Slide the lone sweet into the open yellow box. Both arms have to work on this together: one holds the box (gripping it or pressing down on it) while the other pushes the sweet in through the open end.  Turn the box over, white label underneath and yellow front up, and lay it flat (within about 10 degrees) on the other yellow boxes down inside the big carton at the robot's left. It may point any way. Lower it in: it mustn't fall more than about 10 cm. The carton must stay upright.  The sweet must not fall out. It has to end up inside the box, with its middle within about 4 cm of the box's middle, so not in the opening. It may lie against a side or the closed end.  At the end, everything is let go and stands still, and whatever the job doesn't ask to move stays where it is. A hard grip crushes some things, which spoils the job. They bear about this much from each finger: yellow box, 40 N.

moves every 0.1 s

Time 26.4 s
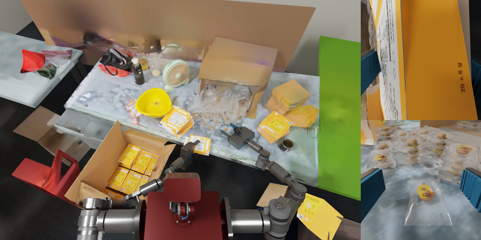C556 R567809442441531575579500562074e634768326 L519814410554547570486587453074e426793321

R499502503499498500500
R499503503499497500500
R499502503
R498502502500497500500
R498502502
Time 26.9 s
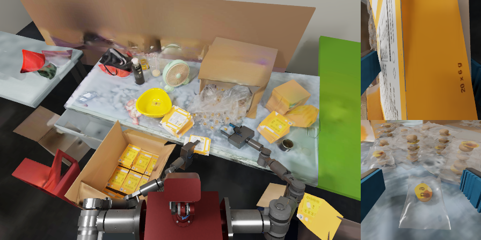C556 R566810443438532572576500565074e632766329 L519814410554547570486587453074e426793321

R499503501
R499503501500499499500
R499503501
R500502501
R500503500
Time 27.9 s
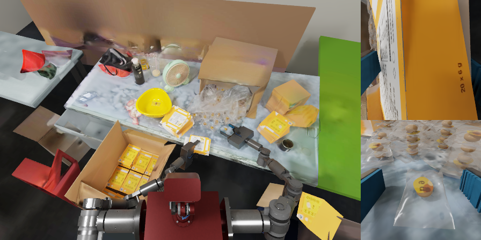C556 R566813444437533571575500566074e630767330 L519814410554547570486587453074e426793321

R499504500
R500504500
R500500500
R500500500
R501500500
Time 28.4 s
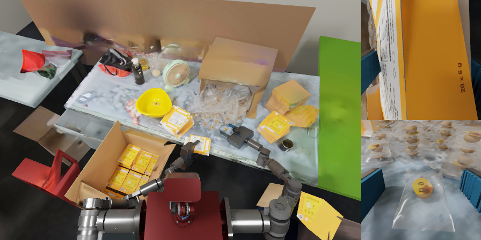C556 R566813444437532571575500566074e630768331 L519814410554547570486587453074e426793321

hold
R500501499500500500460
R500501499500500500460
R500501500500500500473
R500500500500500500487
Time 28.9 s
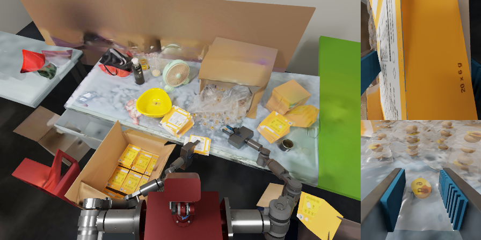C556 R566813444437532571575500566031e630768330 L519814410554547570486587453074e426793321

R499500500500500500494
hold
hold
hold
R501500500500500500506
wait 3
R496499495
R493498490500502500500
R492498489
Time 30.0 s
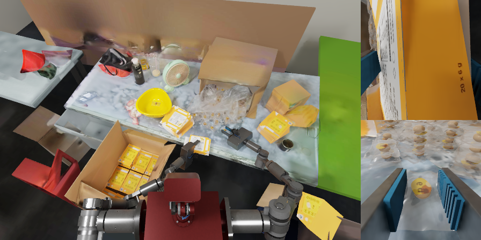C556 R564813442438532572576500565029e631769329 L519814410554547570486587453074e426793321

R492499489500502501500
R492499489
R492499488501502500500
R494498491
R494499491500502501500
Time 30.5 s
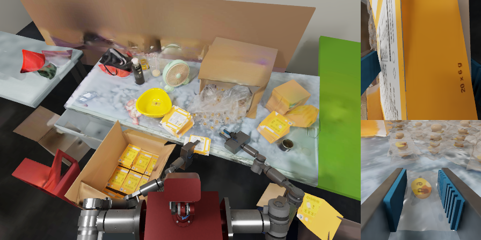C556 R560813436441532574578500563029e632773322 L519814410554547570486587453074e426793321

R493499490
R492499489500501501500
R492498489501502501500
R492498488
R492499488500502500500
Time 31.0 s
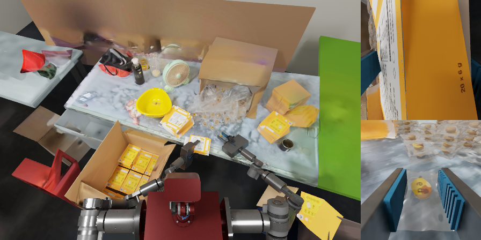C556 R556812430442530576580500561029e631778316 L519814410554547570486587453074e426793321

R493499489
R493499488501501501500
R493499488501502501500
R492500488
R494499490501501500500
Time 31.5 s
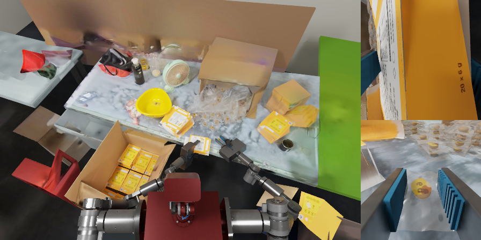C556 R552812424444529578581501558029e629783310 L519814410554547570486587453074e426793321

R495499490502501501500
R494499488501502501500
R493500488
R493499488501501501500
R491499490
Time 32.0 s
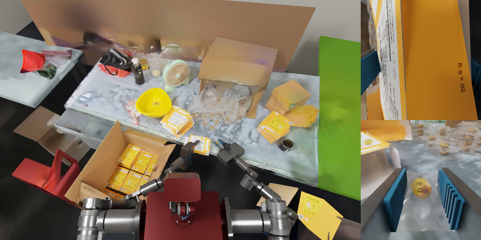C556 R548811418446527580583500556029e625789302 L519814410554547570486587453074e426793321

R489500491
R489500492501501500500
R492500494
R491500497
R490500499
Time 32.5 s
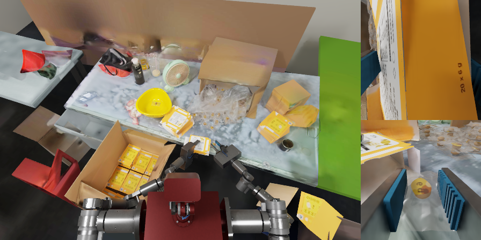C556 R543811415447526581583500555029e620792299 L519814410554547570486587453074e426793321

R490499499
R491499499
R494500499
R495500499
R494500500
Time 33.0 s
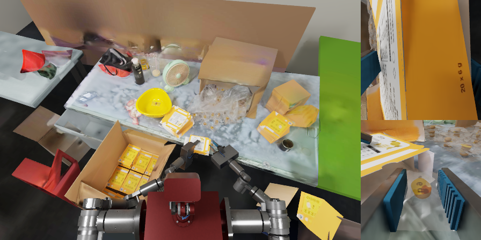C556 R540811414447526581583500555029e617794299 L519814410554547570486587453074e426793321

R493499500
R494499500
R495500500
R495500500
R496499500
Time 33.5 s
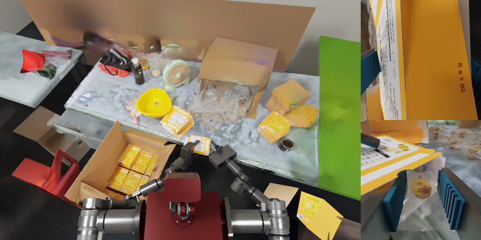C556 R537811414447526581583500555029e615795300 L519814410554547570486587453074e426793321

R497499500
R497500501
R497500501
R497500501
R496500501
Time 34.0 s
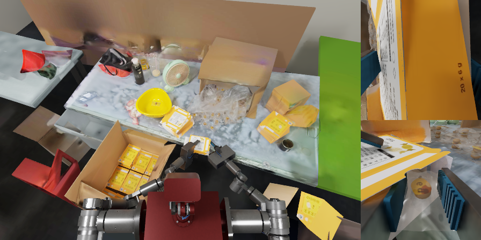C556 R535811414447526581583500555029e613795300 L519814410554547570486587453074e426793321

R496500501
R496500501
R496501500
R496500501
R497500501
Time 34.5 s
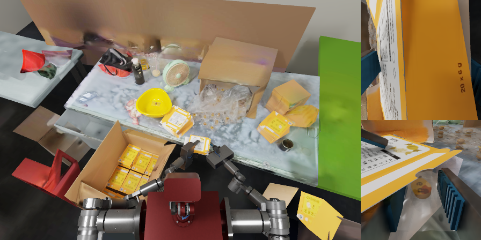C556 R533811415447526581583500555029e611796300 L519814410554547570486587453074e426793321

hold
hold
hold
hold
R500501500500500500514
R500503500500500500509
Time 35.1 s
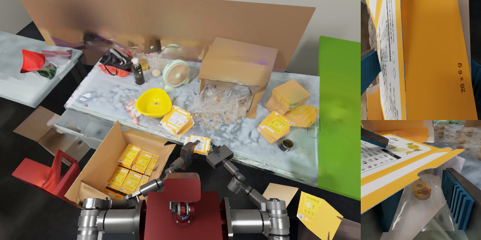C556 R532812415447526580583500555039e611796300 L519814410554547570486587453074e426793321

R500504500
R499504500
R500503500
R500504500
R500505500
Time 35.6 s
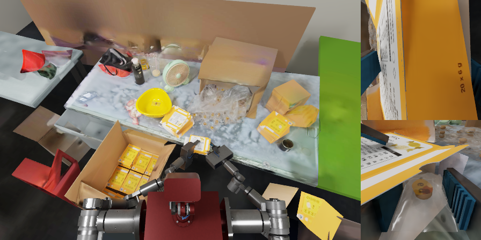C556 R532812415446525581583500556039e610797300 L519814410554547570486587453074e426793321

R500500500
R500500500
hold
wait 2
R509500488e508499488
R523495467e523496467
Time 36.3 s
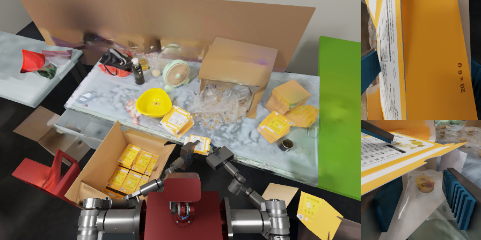C556 R534812411446525580583500556039e611797297 L519814410554547570486587453074e426793321

R525493463e526493464
R513497481e514495481
R503500496
hold
hold
hold
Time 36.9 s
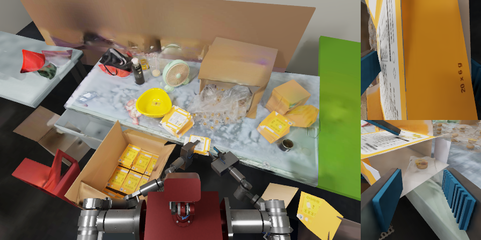C556 R539812403447526580583500555039e619794290 L519814410554547570486587453074e426793321

R503500504500493500481
R506500508500487500481 L500501500
R508500508501490499492
R507500509500490499500
R506500510500486500500
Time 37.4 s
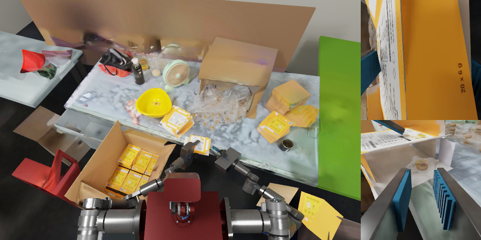C556 R541812407431526568570501571021e631784303 L519814410554547570486587453074e426793321

R507499509501490499500
R505499508500490499500
R503500509499487500500
R505499510501491499500
R502499508501491499500
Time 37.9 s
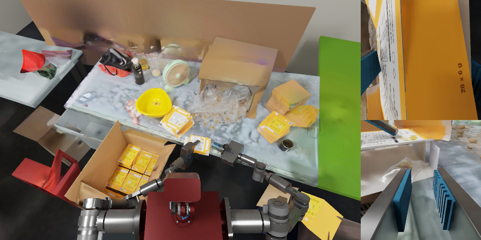C556 R543812411420527554556500583021e636772317 L519814410554547570486587453074e426793321

R501500508500489500500
R501499510500489500500
R496499505500493500500
R493499501
R493500499
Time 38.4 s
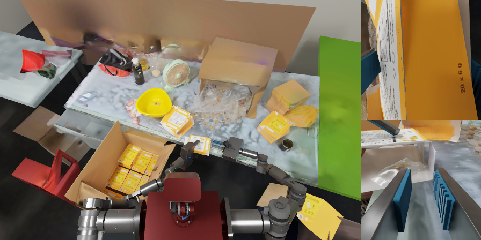C556 R543812415414527544546500589021e634768326 L519814410554547570486587453074e426793321

R494500499
R494500500
R495500500
R495500499
R496500500
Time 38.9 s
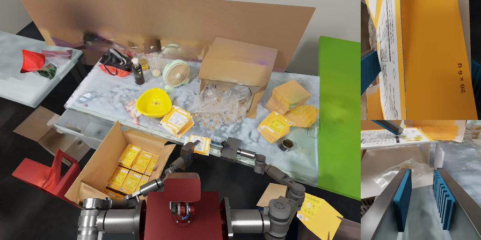C556 R540812414414527544546500589021e633768326 L519814410554547570486587453074e426793321

R496500500
R496500499
R497500500
R497500500
R497500500
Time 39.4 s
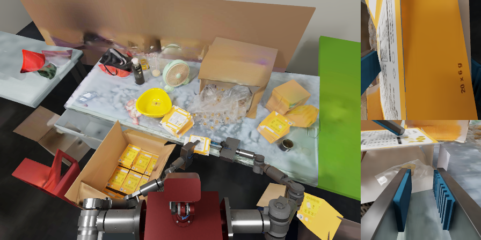C556 R539812414414527544546500589021e632769327 L519814410554547570486587453074e426793321

R498500500
R497500499
R497500500
R497500500
R498500500
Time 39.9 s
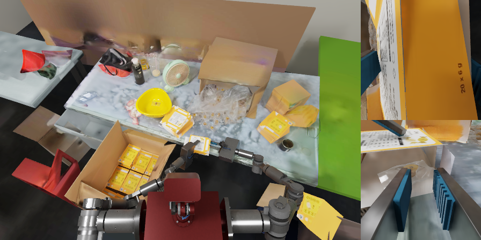C556 R537812414414527544546500589021e632769327 L519814410554547570486587453074e426793321

R498500499
R497500499
R497500500
R498500500
hold
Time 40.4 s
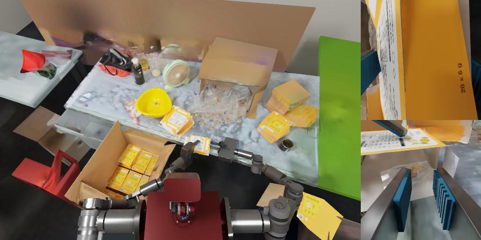C556 R536812414414527544546500589021e631769327 L519814410554547570486587453074e426793321

hold
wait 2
R493500500
R488500500
R490500499
R490501499
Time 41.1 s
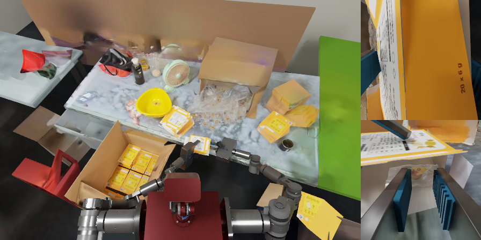C556 R533812414414527544546500589021e630770328 L519814410554547570486587453074e426793321

R487501500
R489500500
R489500499
R487500499
R491500499
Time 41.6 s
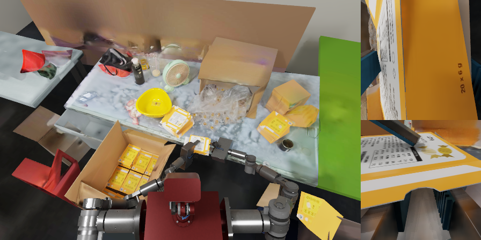C556 R526812414414527544546500589021e627772329 L519814410554547570486587453074e426793321

R494500500
R494501500
R496500500
hold
R506500500
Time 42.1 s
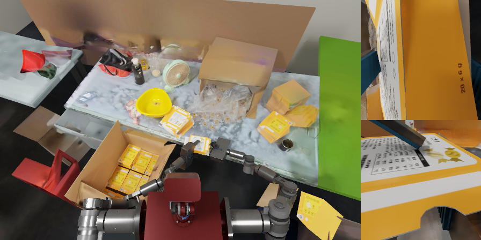C556 R525812414414527544545500589021e626772330 L519814410554547570486587453074e426793321

R512500500
R514499500
R514499501
R514500501
R514500501
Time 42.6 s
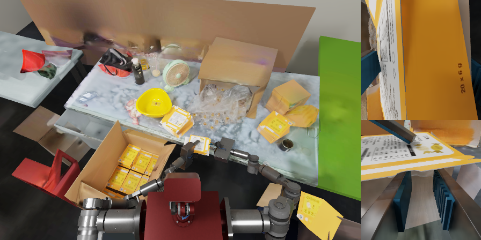C556 R531812414414527544545500589021e629771328 L519814410554547570486587453074e426793321

R514499500
R514499500
R509500500
R509500501
R511500501
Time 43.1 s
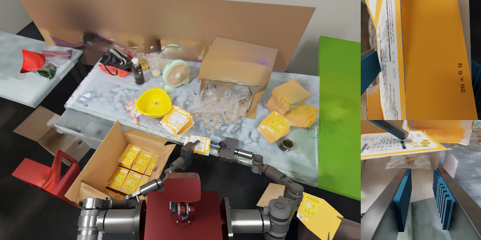C556 R537812414414526544545500589021e632769327 L519814410554547570486587453074e426793321

R513500501
R512499500
R509499500
R508498500
R508498500
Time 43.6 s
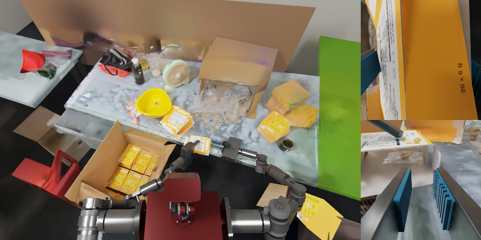C556 R542811414414526544545500589021e634768326 L519814410554547570486587453074e426793321

R507498501
R507498501
R506497500
R506497500
R504499500
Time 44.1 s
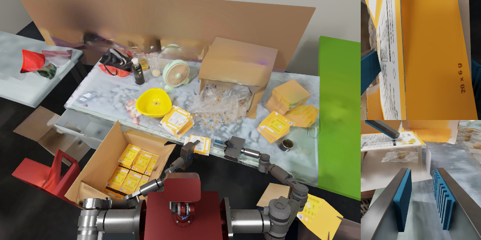C556 R546810414414527544545500589021e635767325 L519814410554547570486587453074e426793321

R504499500
R504498500
R504498500
R504499500
R504499500
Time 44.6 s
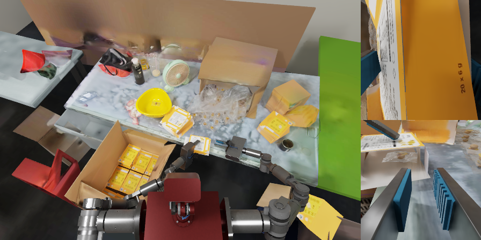C556 R547809414414526544545500589021e636766325 L519814410554547570486587453074e426793321

R503499500
R504498500
R504498500
R504498501
R503499500
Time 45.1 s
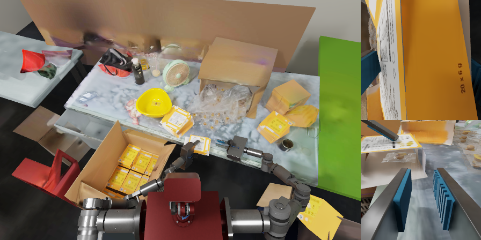C556 R549808414414526544545500589021e637765324 L519814410554547570486587453074e426793321

R504499500
R503499500
hold
hold
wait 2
L500495500500500499495
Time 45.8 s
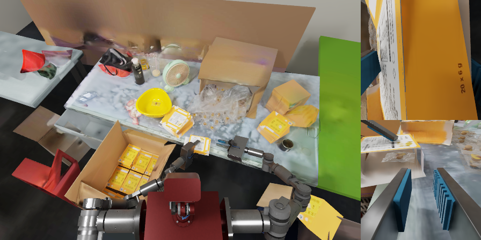C556 R550808414414526544545500589021e637765324 L519814410554547570486587453073e426793321

L500490500500500499495
L500488500500499499493
L500487501500499499493
L501488501500500499493
L501488502500500499493
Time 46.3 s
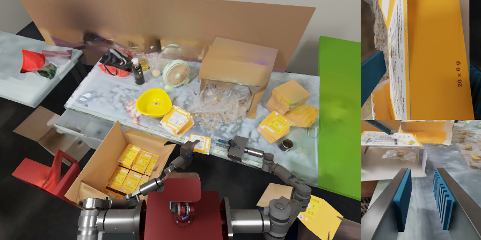C556 R550808414414526544545500589021e637765324 L519810410554547570487587451063e426793322

L501488502500500499493
L501488503500500499493
L501490503500500499493
L501490503501500499493
L500491503501500499493
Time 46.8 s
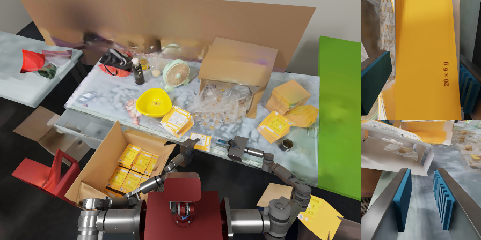C556 R550808414414526544545500589021e637765324 L519805411554546570489587451051e427792324

L500492503500499500493
L501493502500499500493
L501494502500500499493
L500497501500500499493
L500498501500500500493
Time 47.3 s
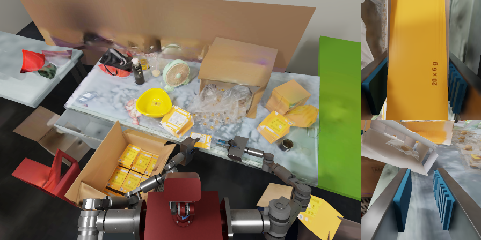C556 R550808414414527544545500589021e637765324 L519803412554546570490587451038e428791325

L500499500501500500493
L500499500501500500493
L500499500500500500493e498499504
L500499501500500500495
L500499501500501500495
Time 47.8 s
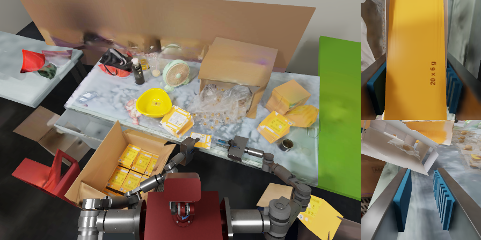C556 R550808414414527544545500589021e637765324 L519802412554546570490587451036e428790326

L500499500500500500506
hold
hold
hold
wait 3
L500485495498502501500
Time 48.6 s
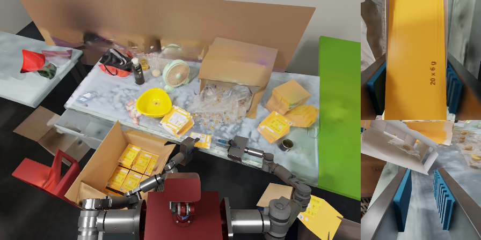C556 R550808414414527544545500589021e637765324 L519801412554547570489586450036e427790327

L499470490496504501500
L496464488494505501500
L493465486493506502500
L489465483492508503500
L486466481491509504500
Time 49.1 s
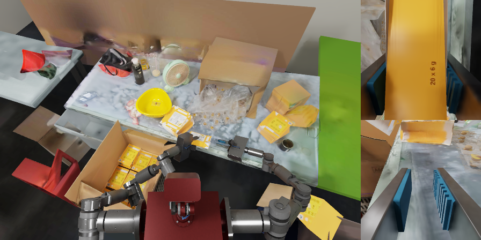C556 R550808414414527544545500589021e637765324 L515784404559557556479579442036e427781338

L483467479490510504500e486469534
L480468478490511504500e481465535
L478469478490511505500
L478469478490511504500
L488481488494506502500e488477516
